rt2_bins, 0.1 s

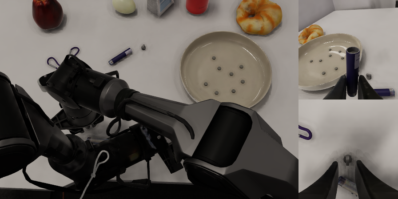R 233 160 31, 4 9 -100, 52 -85 -6, 19. L 229 -54 88, 53 -79 -31, -85 -49 -20, 11. Camera -9 -8 715, 41 5 -91, 7 -100 -2

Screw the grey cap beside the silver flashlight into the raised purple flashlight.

0 128 128 126 128 128 129 209 128 128 128 128 128 128 255
